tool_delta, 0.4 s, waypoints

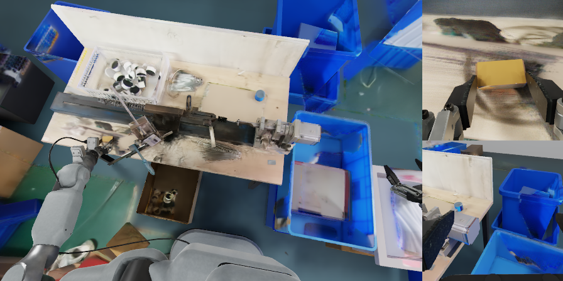R 575 658 164, -19 28 94, 98 0 19, 100. L -512 1027 364, 0 71 70, 100 1 -1, 50. Camera 1046, 0 94 34, 100 0 0

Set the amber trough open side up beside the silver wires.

L550551412483518539494
